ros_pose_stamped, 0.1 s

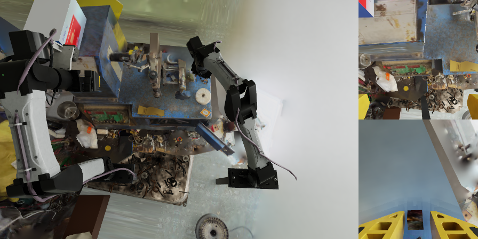R 503 -91 277, 28 -13 -95, -39 -92 1, 22. L 272 347 573, 48 -3 -88, -2 -100 2, 94. Camera -39 12 1132, 32 1 -95, 4 -100 1
right_pose: {position: {x: 0.5028, y: -0.0913, z: 0.2768}, orientation: {x: 0.968, y: -0.196, z: 0.150, w: 0.037}}
right_gripper: {position: 0.0220}
left_pose: {position: {x: 0.2718, y: 0.3470, z: 0.5735}, orientation: {x: 0.969, y: -0.008, z: 0.246, w: 0.012}}
left_gripper: {position: 0.0940}

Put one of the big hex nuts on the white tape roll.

right_pose: {position: {x: 0.5047, y: -0.0901, z: 0.2789}, orientation: {x: 0.968, y: -0.197, z: 0.154, w: 0.035}}
right_gripper: {position: 0.0131}
left_pose: {position: {x: 0.2718, y: 0.3470, z: 0.5736}, orientation: {x: 0.969, y: -0.008, z: 0.246, w: 0.012}}
